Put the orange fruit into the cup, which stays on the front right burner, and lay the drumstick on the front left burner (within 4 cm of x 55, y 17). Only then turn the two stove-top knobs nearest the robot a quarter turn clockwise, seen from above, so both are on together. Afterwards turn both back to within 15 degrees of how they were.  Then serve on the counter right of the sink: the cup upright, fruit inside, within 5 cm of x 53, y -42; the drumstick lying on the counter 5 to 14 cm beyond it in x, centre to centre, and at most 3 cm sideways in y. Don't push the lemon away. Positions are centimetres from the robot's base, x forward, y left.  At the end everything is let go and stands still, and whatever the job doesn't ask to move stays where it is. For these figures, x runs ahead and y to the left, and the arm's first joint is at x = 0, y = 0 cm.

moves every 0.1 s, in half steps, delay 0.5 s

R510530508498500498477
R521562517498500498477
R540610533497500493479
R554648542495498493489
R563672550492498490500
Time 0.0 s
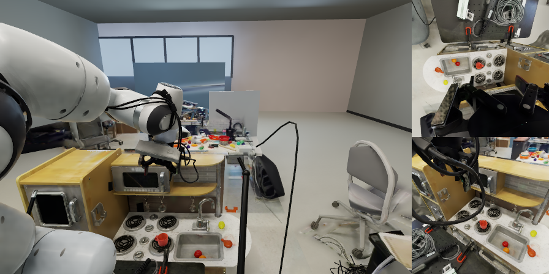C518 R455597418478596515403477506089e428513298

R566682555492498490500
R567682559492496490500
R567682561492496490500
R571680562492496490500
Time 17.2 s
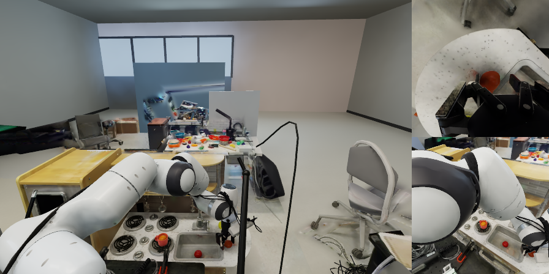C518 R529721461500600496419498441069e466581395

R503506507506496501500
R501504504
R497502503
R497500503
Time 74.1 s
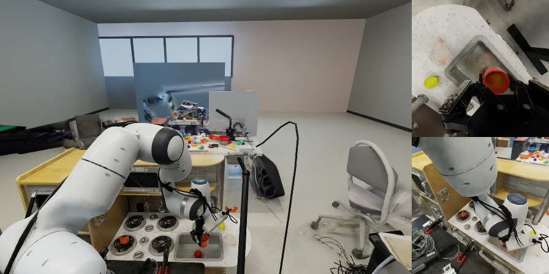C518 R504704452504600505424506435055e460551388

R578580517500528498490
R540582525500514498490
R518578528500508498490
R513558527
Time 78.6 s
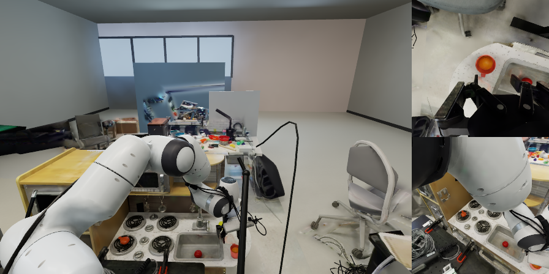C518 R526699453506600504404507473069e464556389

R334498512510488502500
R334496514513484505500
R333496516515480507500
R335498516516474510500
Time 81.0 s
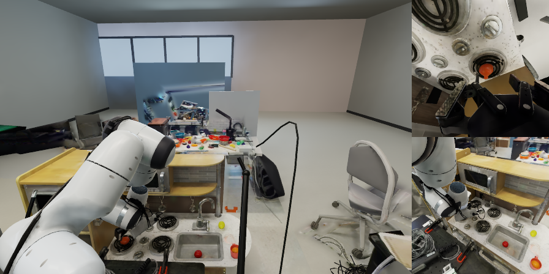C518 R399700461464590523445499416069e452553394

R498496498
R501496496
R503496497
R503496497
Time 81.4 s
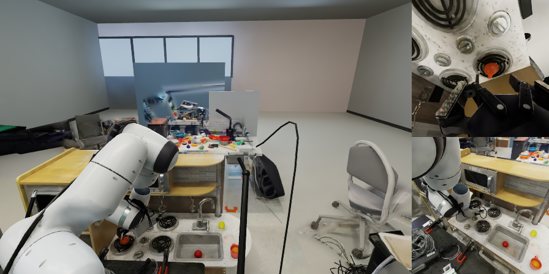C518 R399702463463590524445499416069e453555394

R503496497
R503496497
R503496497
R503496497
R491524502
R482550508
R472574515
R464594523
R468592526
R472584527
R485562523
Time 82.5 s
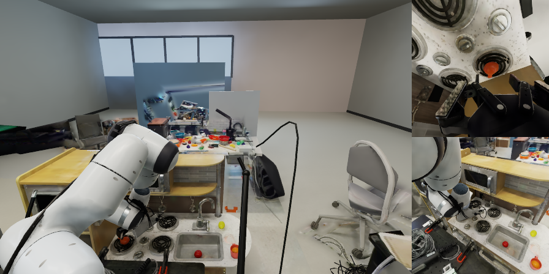C518 R397703463463590523446499416069e452558396

R493542521
R501528516
R501520513
R502518511
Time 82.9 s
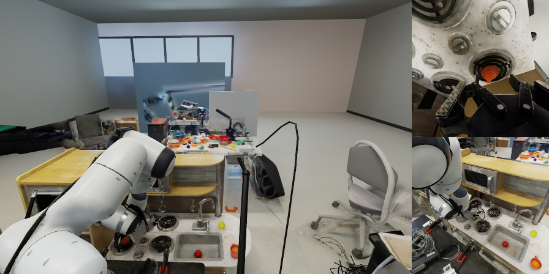C518 R393712464463590523447499415069e449563399

R500518508
R499516506
R497514503
R498508502
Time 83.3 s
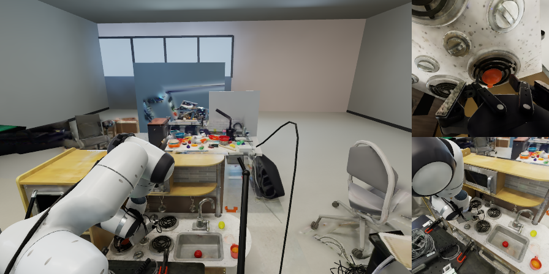C518 R392715466463590523446499416069e448568401

hold
hold
R502496500
R502496500
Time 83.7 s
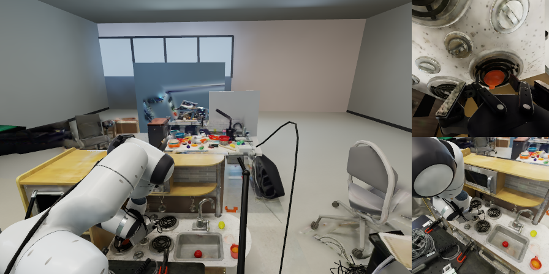C518 R393717467463590523446500416069e448569401

R500496498
R500496498
R500496498
R500496498
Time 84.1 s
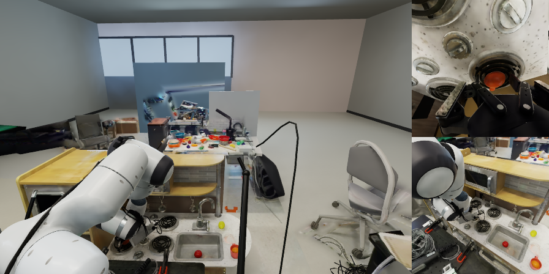C518 R392718467463590524446500416069e448570402

R500496498
R500496498
R496498501497500493500
R491498502492500488500
R493496505492500488489
R491494504494500491489
R498492502495498495491
R505496497
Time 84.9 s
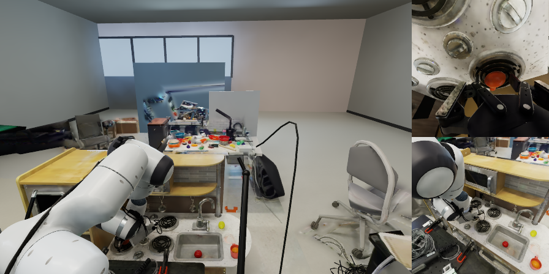C518 R392718467463590524445499416069e446570402

R511500496
R511500494
R507498497
hold
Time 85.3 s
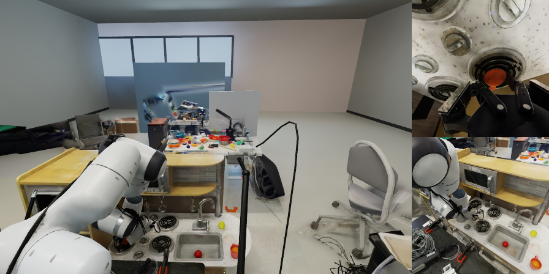C518 R390717468467592523445501417058e441568403

hold
hold
R497500497500500500460
R497502497500500500460
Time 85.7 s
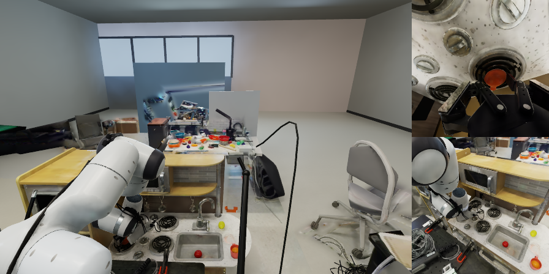C518 R392717468468592521445500416057e440567403

R497502497500500500460
R497502497502500500460
R496502499502500500460
R496502499502500500460
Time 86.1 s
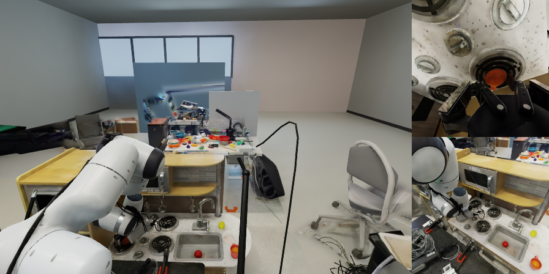C518 R392717468468593521445500416055e440566403

R496502499502500500460
hold
hold
hold
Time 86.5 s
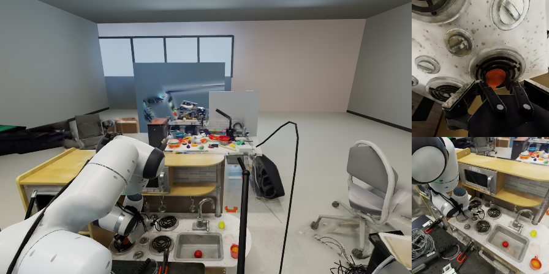C518 R392717468468593520445500416043e440566403

hold
R502492500
R502482498
R504472499
R507462497
R509464498
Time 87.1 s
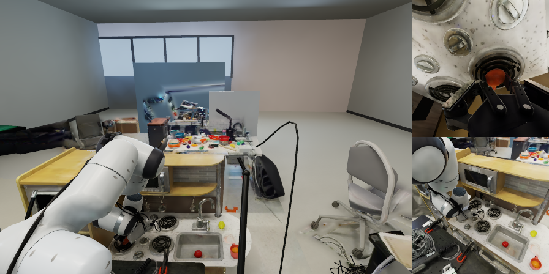C518 R391717468468592521445500416043e440566403

R511470496
R509476494
R509482494
R508484493
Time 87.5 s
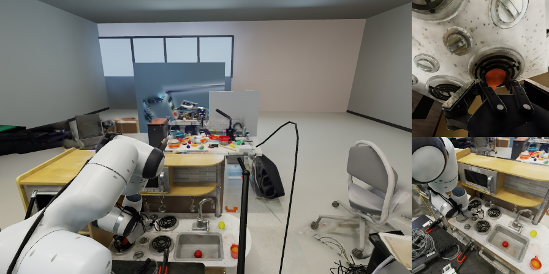C518 R391716468468592522445501416043e439565403

R507484495
R507486495
R505490497
R501494496
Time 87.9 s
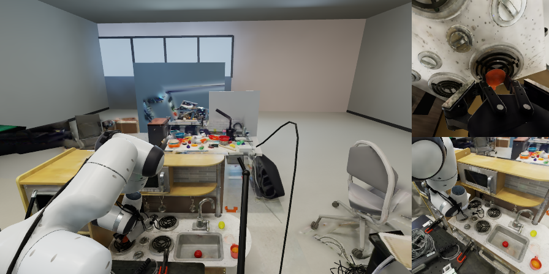C518 R391714468468592522445501416043e440564402

hold
hold
hold
hold
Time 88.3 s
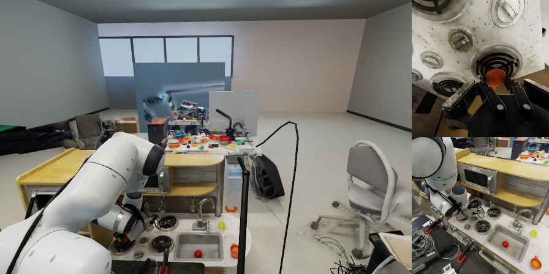C518 R392712468468592522445501417043e440563402

hold
hold
hold
hold
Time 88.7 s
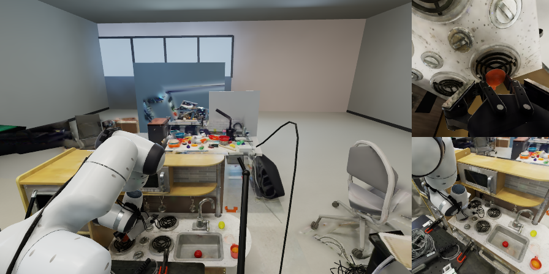C518 R392712467468592521445500416043e441562401

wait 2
R520482504500506500490
R540460504500512500490
R593456505500528500490
R638456503500542500490
R670466497500550500490
R683476496500556500490
R683484496502556500490
R680490498502558498490
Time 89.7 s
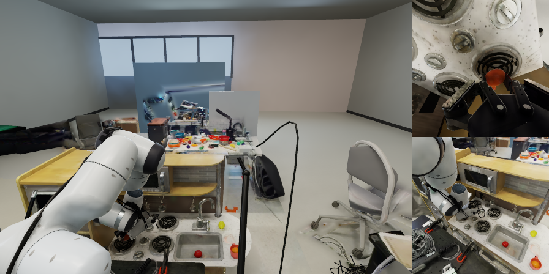C518 R396709469469592523441500420043e443560400

R678492499502558498490
R676492501502558498490
R674490506502558498490
R678490511502558498490
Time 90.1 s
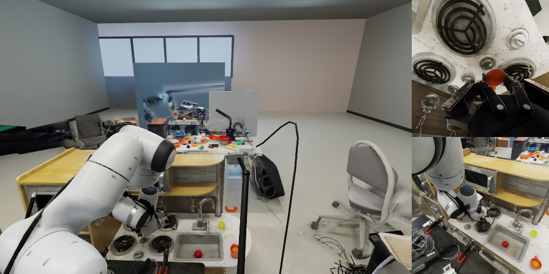C518 R423706470476592529421499438043e453556395

R681490516503558497490
R681492516503556497490
R681496516502556498490
R681498516500556500490
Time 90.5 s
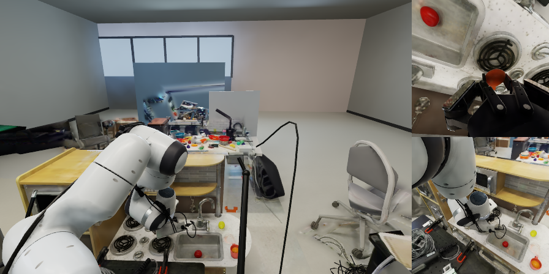C518 R453705469487593535405499468043e462555389

R681500516500556500490
R682504518500556500490
R682508520502556500490
R681514522502556498490
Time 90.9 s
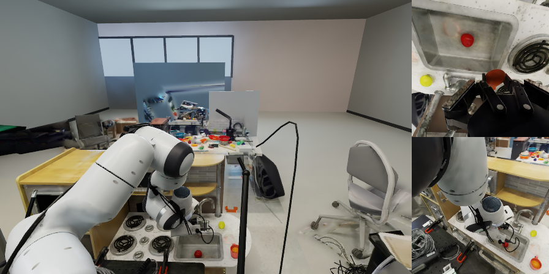C518 R477703470498592538400500494043e466555387

R679524524500556498490
R679532526500556498490
R644554526501544496490
R611572528501532496490
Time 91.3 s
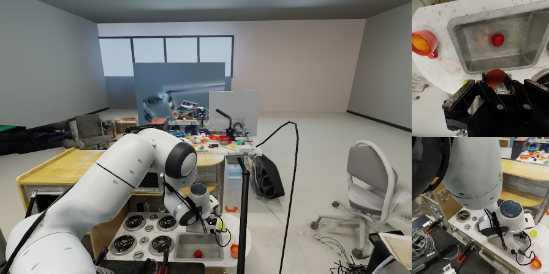C518 R509700470509593537404499527043e468557386

R566570524501518496490
R537558520501510496490
R521540519501504496490
R515524515
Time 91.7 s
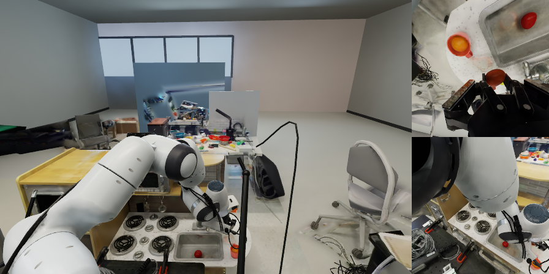C518 R533700471518593532414499552043e468563389

R514516513
R512514509
R509516504
R506514501
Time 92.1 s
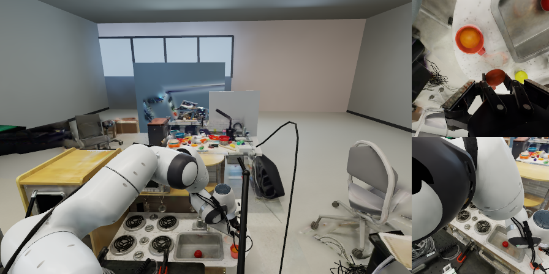C518 R537706472520593531418499557043e468570392

R504510501
R502504500
hold
R500496500
